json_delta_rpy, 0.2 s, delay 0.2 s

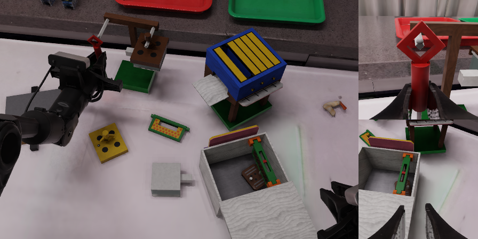R 225 -210 194, 68 42 -60, 53 -85 0, 19. L 513 253 133, 98 -15 -14, -15 -99 2, 14. Camera 2 15 752, 51 6 -86, 11 -99 0

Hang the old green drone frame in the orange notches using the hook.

{"right": {"grip": 0.20}, "left": {"position": {"x": -0.6, "y": 0.0, "z": 0.5}, "grip": 0.00}}
